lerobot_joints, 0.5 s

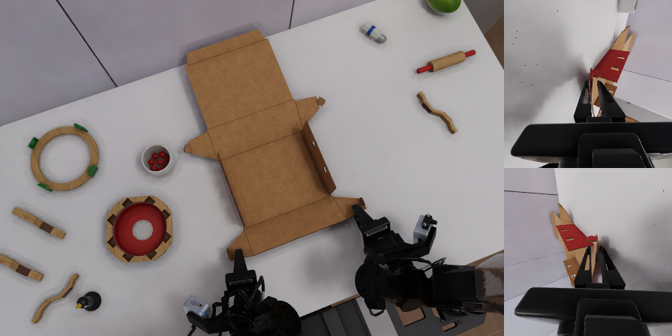R joints 65 94 -10 -33 -53 129, 219 -181 35, 86 0 -50, -50 -9 -86, 15. L joints -73 105 -29 -30 50 -129, 221 58 38, 83 -19 -52, 51 -11 85, 14. Camera 171 51 843, 24 -9 -97, -36 -93 0
{"right_j1.pos": 64.9, "right_j2.pos": 93.6, "right_j3.pos": -10.2, "right_j4.pos": -32.9, "right_j5.pos": -53.2, "right_j6.pos": 129.3, "right_grip.pos": 16, "left_j1.pos": -73.5, "left_j2.pos": 105.0, "left_j3.pos": -29.2, "left_j4.pos": -29.7, "left_j5.pos": 49.6, "left_j6.pos": -129.0, "left_grip.pos": 15}

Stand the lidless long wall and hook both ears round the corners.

{"right_j1.pos": 64.6, "right_j2.pos": 94.1, "right_j3.pos": -10.6, "right_j4.pos": -32.3, "right_j5.pos": -52.9, "right_j6.pos": 129.4, "right_grip.pos": 0, "left_j1.pos": -73.2, "left_j2.pos": 105.7, "left_j3.pos": -29.1, "left_j4.pos": -30.3, "left_j5.pos": 49.6, "left_j6.pos": -128.8, "left_grip.pos": 0}
